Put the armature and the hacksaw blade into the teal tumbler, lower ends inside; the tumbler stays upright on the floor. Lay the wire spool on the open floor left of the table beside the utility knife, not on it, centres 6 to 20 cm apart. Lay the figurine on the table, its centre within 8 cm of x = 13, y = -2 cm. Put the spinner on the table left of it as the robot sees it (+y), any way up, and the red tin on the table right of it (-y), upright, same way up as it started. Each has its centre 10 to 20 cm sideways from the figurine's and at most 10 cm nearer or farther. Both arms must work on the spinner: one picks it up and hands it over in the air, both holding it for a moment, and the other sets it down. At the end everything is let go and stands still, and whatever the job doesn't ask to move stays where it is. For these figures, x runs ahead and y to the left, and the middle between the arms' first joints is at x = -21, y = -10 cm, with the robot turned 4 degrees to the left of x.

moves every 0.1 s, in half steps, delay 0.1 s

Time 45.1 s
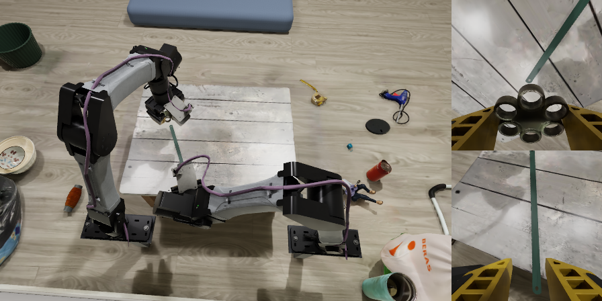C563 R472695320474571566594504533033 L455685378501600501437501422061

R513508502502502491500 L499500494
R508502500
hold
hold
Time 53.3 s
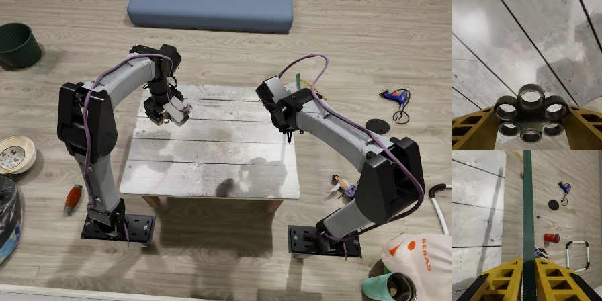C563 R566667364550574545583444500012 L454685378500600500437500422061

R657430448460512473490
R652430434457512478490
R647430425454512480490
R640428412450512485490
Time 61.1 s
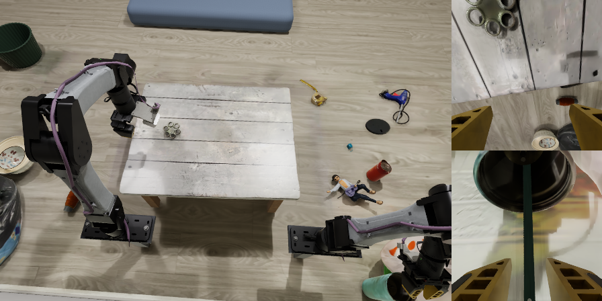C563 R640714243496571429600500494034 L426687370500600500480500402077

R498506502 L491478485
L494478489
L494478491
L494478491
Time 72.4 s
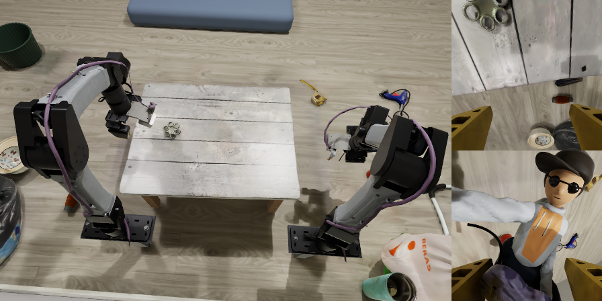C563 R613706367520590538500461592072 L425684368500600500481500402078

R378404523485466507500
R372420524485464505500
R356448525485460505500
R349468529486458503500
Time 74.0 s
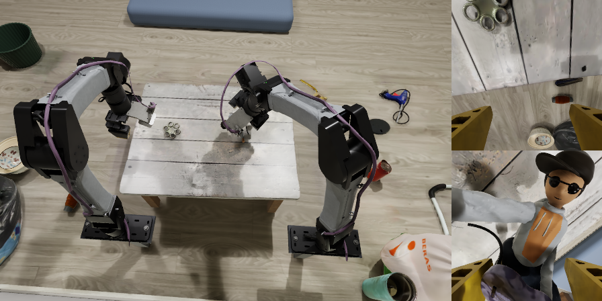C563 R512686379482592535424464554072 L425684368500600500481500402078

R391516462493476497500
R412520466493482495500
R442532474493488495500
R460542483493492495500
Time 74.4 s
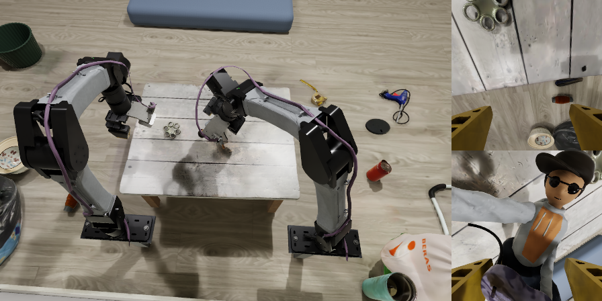C563 R496687374477592533417464543072 L425684368500600500481500402078

R478556490493498497500
R485562497
R489564498
R491564496
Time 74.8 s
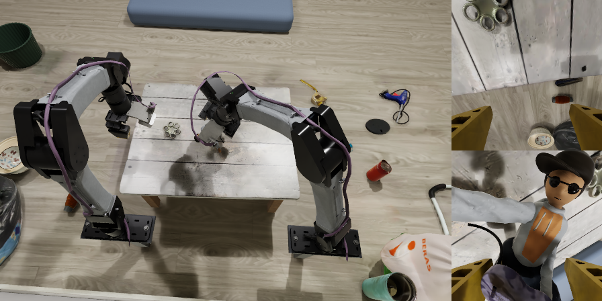C563 R495692373477592531417465543072 L425684368500600500481500402078

R489558496
R489550498
R489542498
R491538496
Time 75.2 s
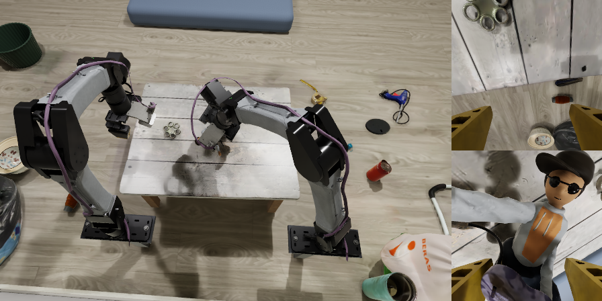C563 R494696373477592532417465543072 L425684368500600500481500402078

R491534496
R493532493495500497500
R493532493493500497523
R495532493493500497523
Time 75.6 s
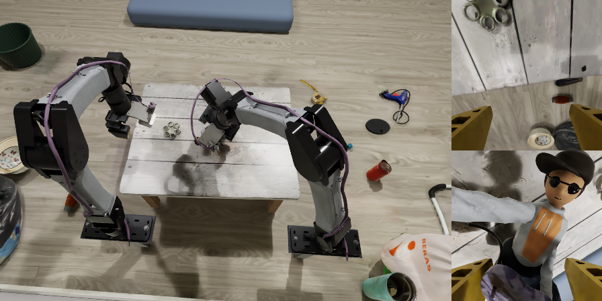C563 R494696374477592532417464542080 L425684368500600500481500402078

R494532491493500495515
R496528491493500495500
R497518493
R497504496
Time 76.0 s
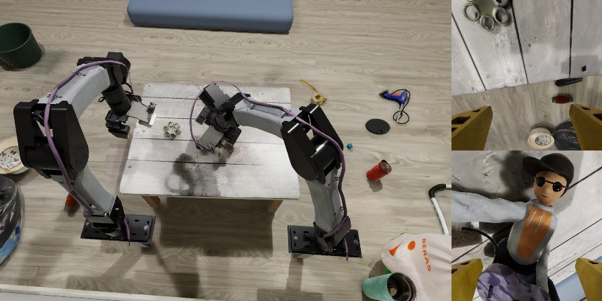C563 R493701372479593530416467543094 L425684368500600500481500402078

R500496500
R500494500
hold
hold
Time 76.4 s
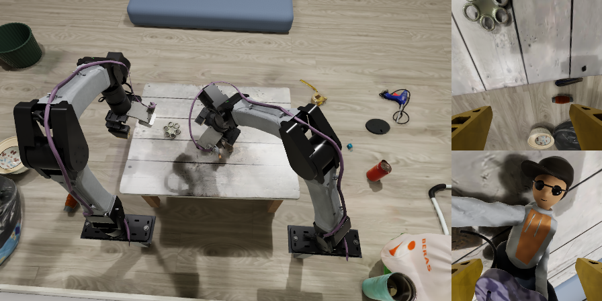C563 R493700373479593530416467543094 L425684368500600500481500402078

hold
hold
hold
hold
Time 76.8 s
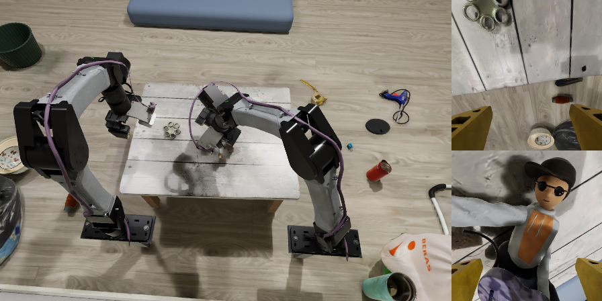C563 R493700372479593529416468544094 L425684368500600500481500402078

R502486498
R501472496
R505446493
R508418490
R523400494503506506500
R538390499503514507500
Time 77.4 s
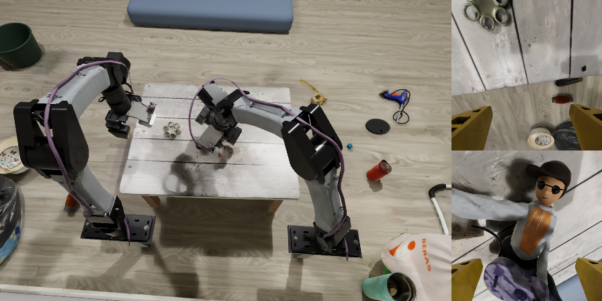C563 R494695371480594528416469544094 L425684368500600500481500402078

R577416520500534510494
R611450540494554511494
R647486554490572514494
R662512549487580517500
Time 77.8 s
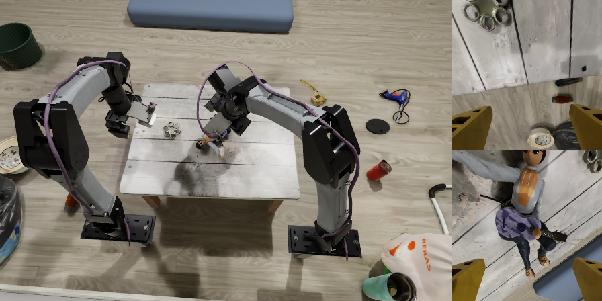C563 R508685377482593532429465561088 L425684368500600500481500402078

R662520536487582519500
R654512538494584523500
R649504535499586525500
R650502530501588526500
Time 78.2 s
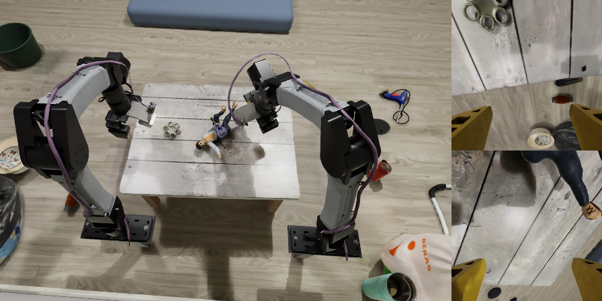C563 R536691383491595530465469589087 L425684368500600500481500402078

R651506524503590528500
R652512518503592528500
R649520512505592526500
R647526511507590525500
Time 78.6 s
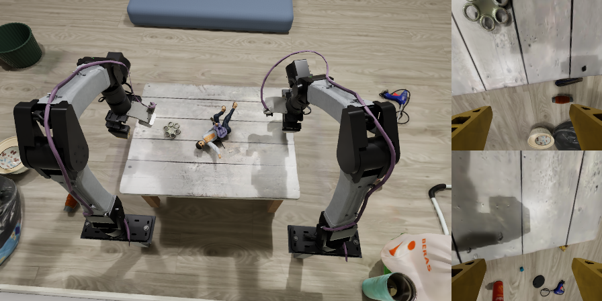C563 R563695386497595530514470594087 L425684368500600500481500402078

R644538507509588525500
R643548503509588525500
R640562500508586523500
R638576496508584523500
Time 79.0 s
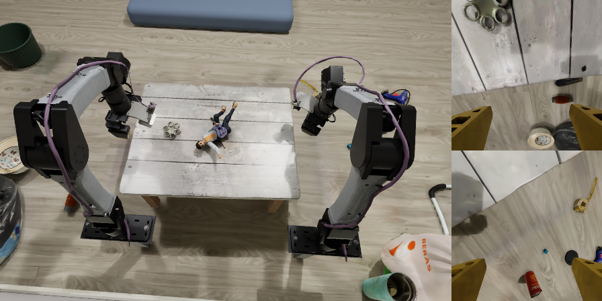C563 R588701386503595532558472576087 L425684368500600500481500402078

R636586488506584523500
R638584486508584523500
R639578484512584520500
R641576481514582520500
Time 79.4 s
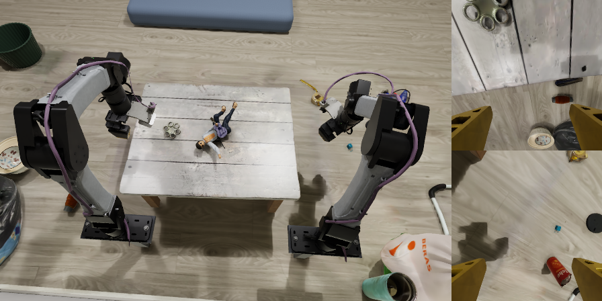C563 R611715382508595530588479543087 L425684368500600500481500402078

R640574475514582520500
R641572473514580518500
R643566473517580515500
R643560473519578513500
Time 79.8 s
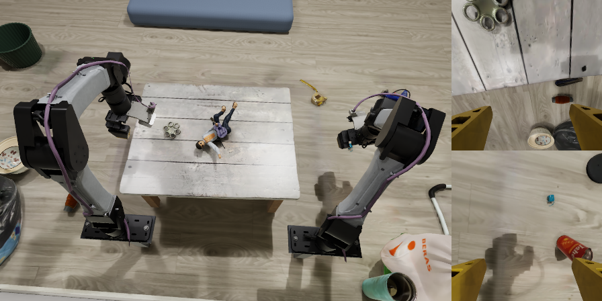C563 R634729375512596526599487501087 L425684368500600500481500402078

R640560463519576513500
R636560456517576513500
R621556452516568511500
R607550453516562509500
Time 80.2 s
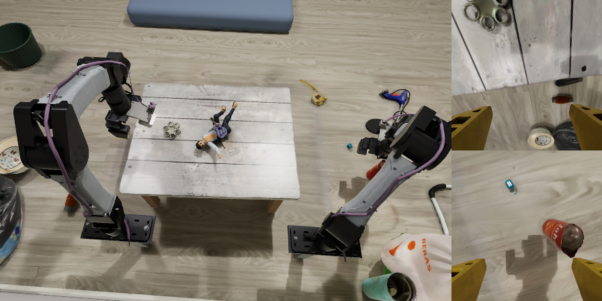C563 R656739366517595525592494462087 L425684368500600500481500402078

R581538464514550508500
R564530474513540506500
R540518486511526502500
R525512493508516500500
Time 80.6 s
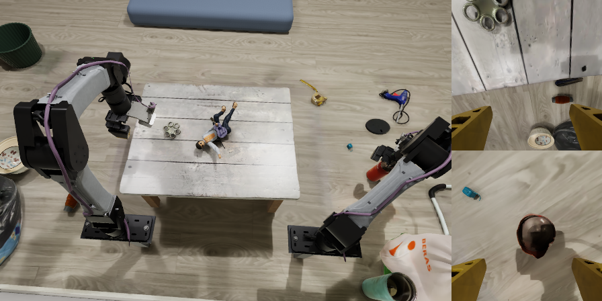C563 R667744360519595525581499441087 L425684368500600500481500402078

R514508499506508501500
R513506502506504499500
R510506500
R508506499
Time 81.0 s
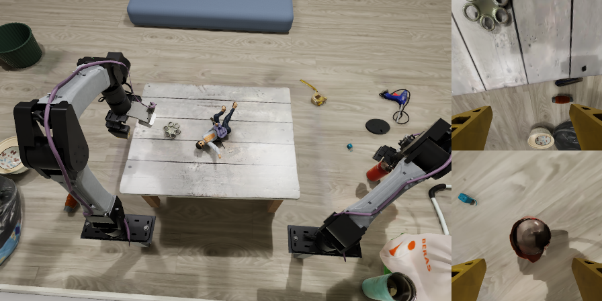C563 R668744360520595525579500439087 L425684368500600500481500402078

R508506499
R508506499
R506506497
R504504497
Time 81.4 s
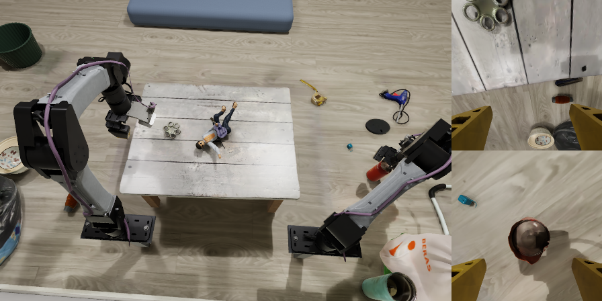C563 R669745360520594526579500439087 L425684368500600500481500402078

hold
R496504499
R495504497
R493504497
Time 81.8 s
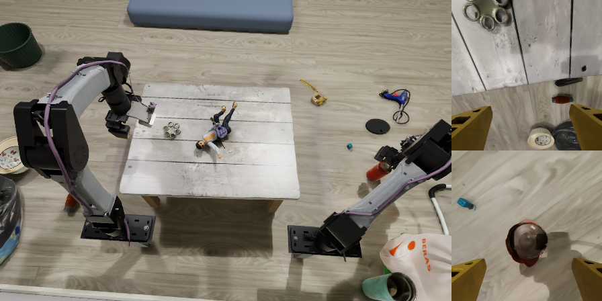C563 R670745361521594527579500438087 L425684368500600500481500402078

R493504495
R493504497
R495504497
hold
hold
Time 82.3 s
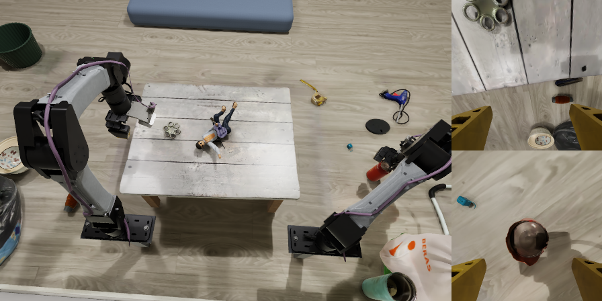C563 R669745360521594527579500438087 L425684368500600500481500402078

hold
R500512502
R501526504
R505546507
R511556514
R521556523
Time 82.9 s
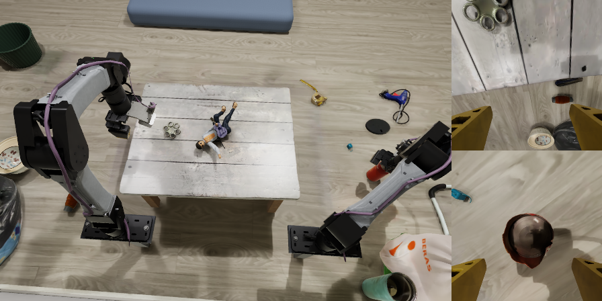C563 R667753359518595525579501438087 L425684368500600500481500402078

R526552528505500493500
R528540527505500493500
R527530525505500493500
R523518524505500493500
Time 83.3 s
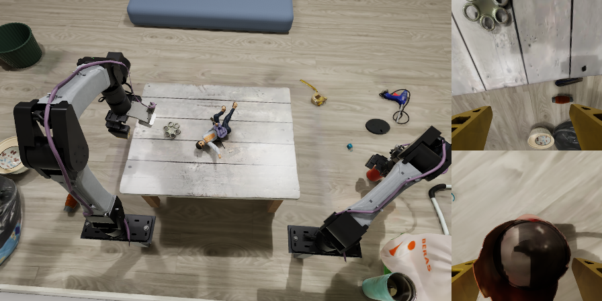C563 R669764360518595524579501438087 L425684368500600500481500402078

R521508523505500493500
R518500519505500495500
R517496517503500495500
R516492517503500495494
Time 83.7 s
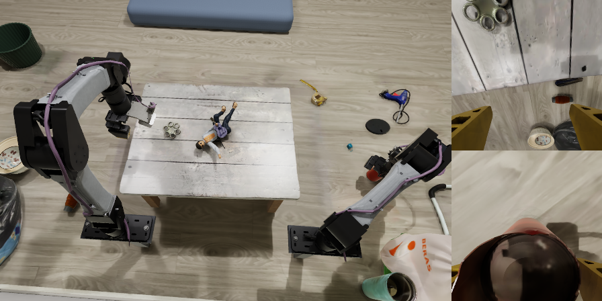C563 R670766360518595525578501438087 L425684368500600500481500402078

R515492515503500495494
R511492514503500495489
R511492514503500495489
R511492514503500495489
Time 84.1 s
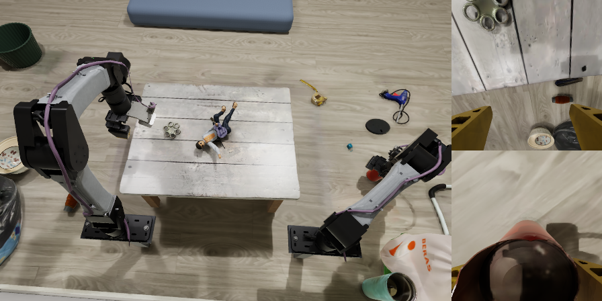C563 R670766361519595525578501438072 L425684368500600500481500402078

R510492512501500496489
R509492513502500498489
R506494509502500498489
R503498504500500498489
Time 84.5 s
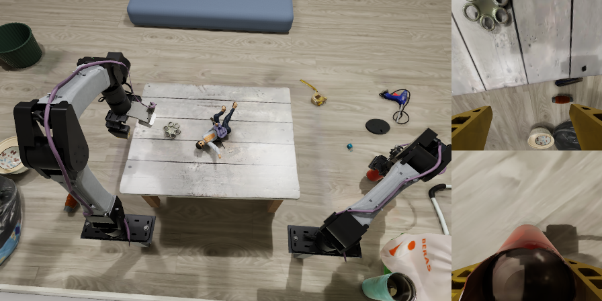C563 R672765363520594527578501438057 L425684368500600500481500402078

R500500498500500500489
R500500498500500500489
R500500498500500500489
R500500498500500500494
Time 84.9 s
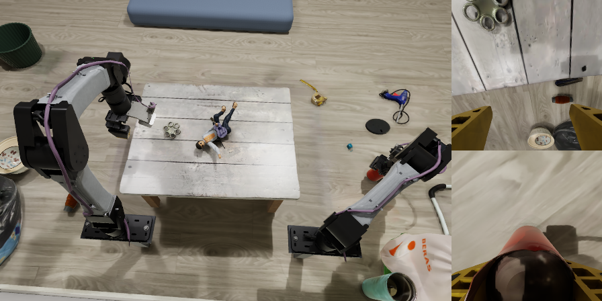C563 R672765363520594527578501438051 L425684368500600500481500402078

R500500498500500500494
R500492498500500500494
R500484498500500500504
R500462498
R500442498
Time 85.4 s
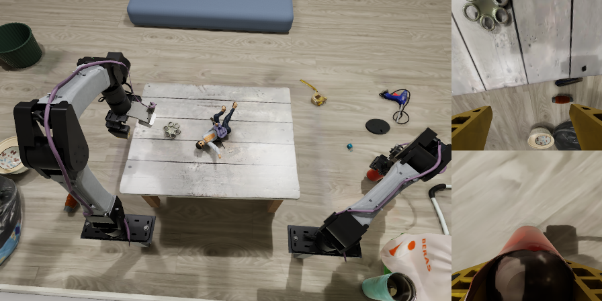C563 R671765363520594527578501438051 L425684368500600500481500402078

R500418498
R509396506
R519400513503500495500
R519416513503500493500
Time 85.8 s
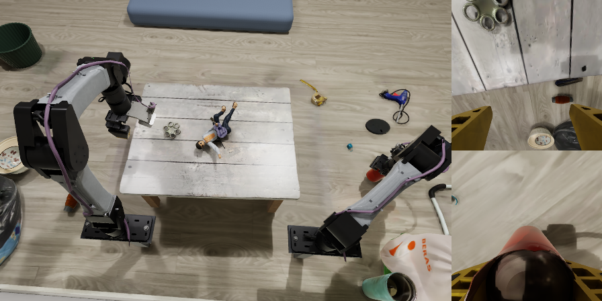C563 R670757362519595526578501438051 L425684368500600500481500402078

R509444506
R502464500
R500470498
R504468501
